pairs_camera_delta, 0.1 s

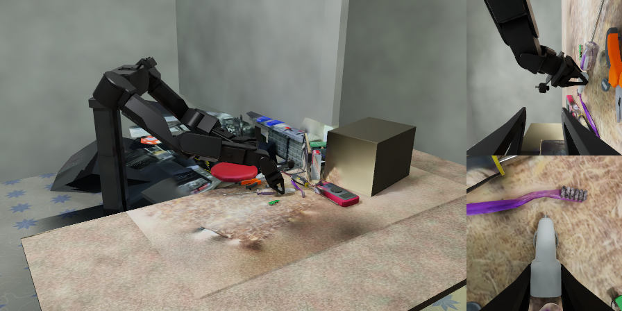R 207 149 1852, 50 81 33, 6 34 -94, 29. L 103 -7 1986, 26 28 -92, 7 95 31, 39. Camera 793, 0 -94 -34

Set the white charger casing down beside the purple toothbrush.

R: position x=+0 y=+0 z=+0 grip=+14 | L: position x=+0 y=+0 z=+0 grip=+1
